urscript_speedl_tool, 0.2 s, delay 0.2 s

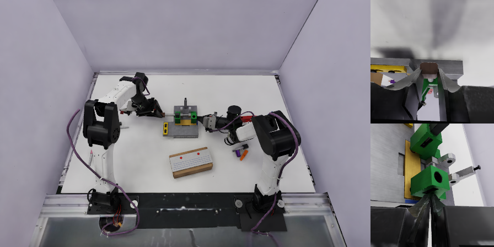R 72 789 498, -94 18 28, 9 -68 73, 0. L -126 801 530, 32 95 -1, -1 1 100, 24. Camera 853, 1 86 51, 100 -1 0

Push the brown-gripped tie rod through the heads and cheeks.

speedl(in_tool([0.000, 0.000, 0.000, 0.00, 0.00, 0.00]), a=5) # right
rq_move(255) # right
speedl(in_tool([-0.022, -0.002, 0.008, 0.00, 0.00, 0.00]), a=5) # left
rq_move(255) # left
